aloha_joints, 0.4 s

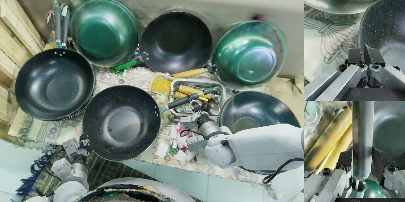R joints -132 -60 52 118 29 -38 38, 518 -94 111, 78 36 -51, 35 43 83, 25. L joints 105 -37 -10 -137 -55 -22 -60, 303 306 79, 80 26 -54, 47 -84 29, 6. Camera 131 -7 939, 39 7 -92, 19 -98 0
[1.837, -0.652, -0.176, -2.389, -0.963, -0.381, -1.042, 0.06, -2.298, -1.041, 0.912, 2.062, 0.499, -0.668, 0.662, 0.27]

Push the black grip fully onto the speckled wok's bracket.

[1.837, -0.652, -0.176, -2.390, -0.964, -0.382, -1.045, 0.00, -2.277, -1.106, 0.865, 2.062, 0.582, -0.633, 0.734, 0.11]
